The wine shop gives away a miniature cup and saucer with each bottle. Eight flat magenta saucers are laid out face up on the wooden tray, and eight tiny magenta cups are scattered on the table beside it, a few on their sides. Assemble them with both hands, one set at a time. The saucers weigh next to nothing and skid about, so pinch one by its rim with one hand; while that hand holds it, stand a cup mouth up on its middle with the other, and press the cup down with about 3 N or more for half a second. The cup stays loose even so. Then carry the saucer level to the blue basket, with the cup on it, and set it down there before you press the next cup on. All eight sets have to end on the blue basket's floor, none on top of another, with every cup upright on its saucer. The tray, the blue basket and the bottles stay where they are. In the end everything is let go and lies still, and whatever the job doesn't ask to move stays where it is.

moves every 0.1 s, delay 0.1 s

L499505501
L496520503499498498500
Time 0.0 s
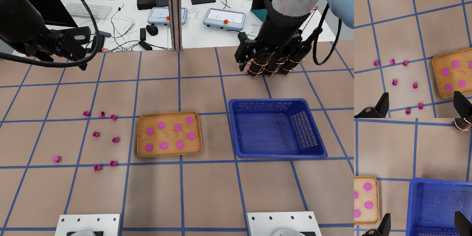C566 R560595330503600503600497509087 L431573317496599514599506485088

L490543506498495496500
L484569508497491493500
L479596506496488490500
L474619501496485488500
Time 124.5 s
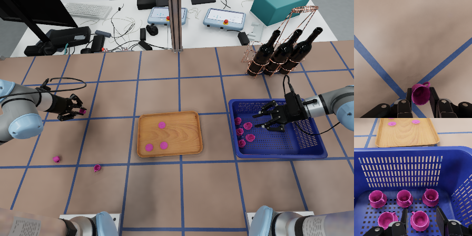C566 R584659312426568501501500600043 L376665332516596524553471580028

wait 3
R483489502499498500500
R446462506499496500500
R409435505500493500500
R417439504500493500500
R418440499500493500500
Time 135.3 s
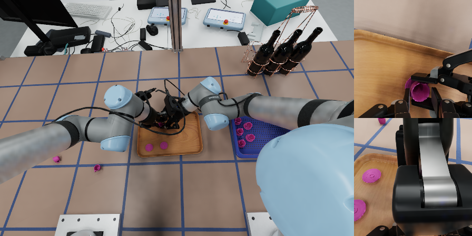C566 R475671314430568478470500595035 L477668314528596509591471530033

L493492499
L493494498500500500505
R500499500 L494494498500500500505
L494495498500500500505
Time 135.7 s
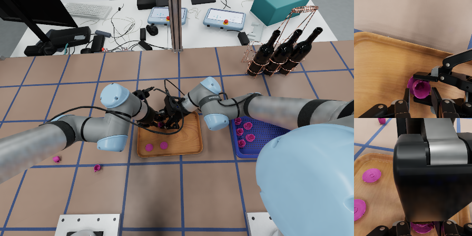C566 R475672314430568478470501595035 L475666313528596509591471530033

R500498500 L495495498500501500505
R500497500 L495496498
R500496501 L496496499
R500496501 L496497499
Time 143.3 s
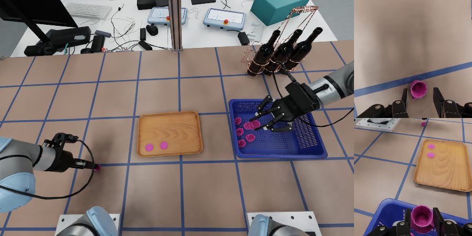C566 R569633296430568478470501595035 L405665264529596497595471490039

R554587488
R557596478
R547583476
R534562480
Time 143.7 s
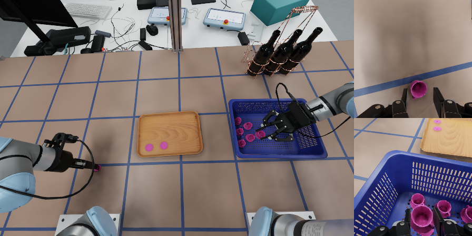C566 R584657294430567478470501595035 L405665264529596496595471490039

R522541486
R511523492
R505512496
R502506499
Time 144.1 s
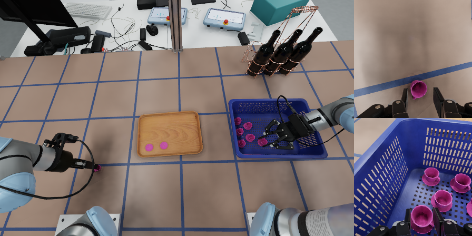C566 R591669290430567478470501595035 L405665264529596496595471490039

R501503500
hold
hold
hold
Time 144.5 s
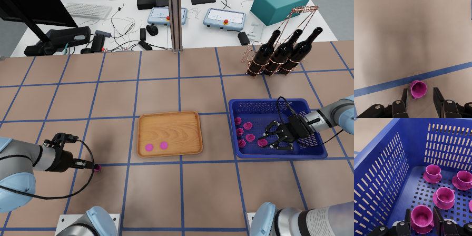C566 R591670289430567478470501595035 L405665264529596496595471490039

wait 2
R500502500 L500502500500492500500
R500505501 L500503500500485500500
R500505501 L501504500500478500500
R500505500 L501505500501473500500
R500504500 L501505500501470500500
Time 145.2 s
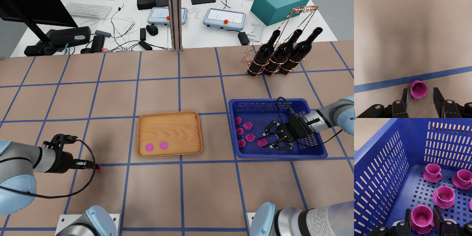C566 R592671290430567478470501595035 L405666264530596499596470499039

R500503500 L501506500501469500500
R499501499500500500514 L501504500500476500500
R499500499500500500509 L500503500500484500500
R499497499500500500509 L502507501500491500500
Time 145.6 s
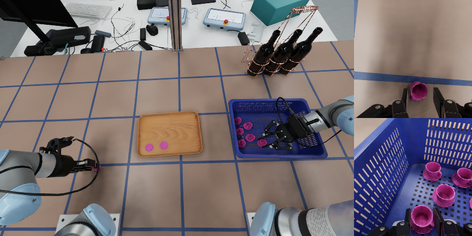C566 R592671290430568478470501595035 L405667263529596506593470522039

R500494500500500500509 L503512501500495500500
R500491500500500500509 L505517502
R500491500 L505516502
R502488501 L504512502
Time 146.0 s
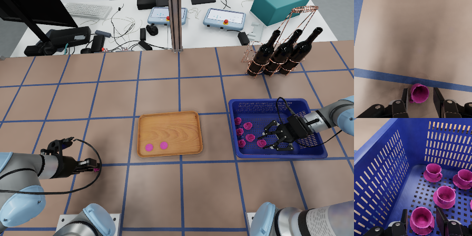C566 R591671289430567477470501595043 L406670264528596508592471527039

R504485502 L503508501
R506482503 L502504501
R508480503 L501502500
R508479503 L501501500500500500480
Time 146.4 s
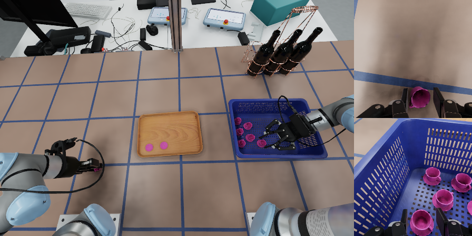C566 R592667289430567477470501595043 L406672264528596508592471527039

R508479503 L501501500500500500480
R507484503 L501501501500500500480
R507484503 L500500501
R506485503 L500500501500500500489
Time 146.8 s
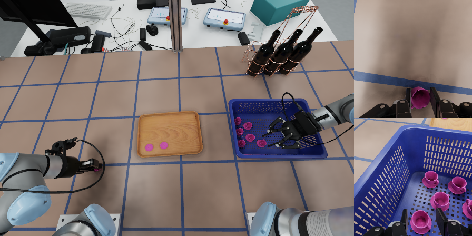C566 R593663290430567477470501595043 L407673264528596508592471527029

R506486502 L500499500500500500492
R506484502 L500494500500500500492
R507483502 L500489500500500500492
R508481503 L500485500
